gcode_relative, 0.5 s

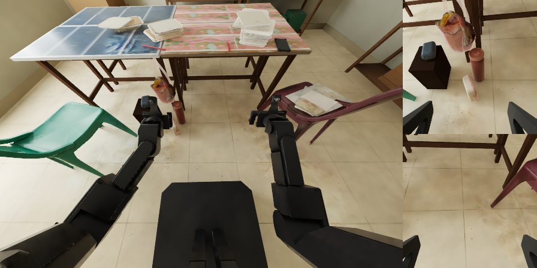R 569 -280 -40, 84 -11 -52, -8 -99 7, 99. L 565 218 -21, 87 9 -49, 4 -99 -12, 73. Base. Camera 218 24 405, 48 0 -88, -2 -100 -1

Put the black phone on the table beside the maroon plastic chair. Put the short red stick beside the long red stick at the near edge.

T1 G91 G1 X-33.8 Y-23.2 Z72.8 A2.5 B-2.1 C-4.1 S99.3
T2 G91 G1 X-47.9 Y-65.3 Z70.0 A-3.1 B-1.9 C0.1 S47.1
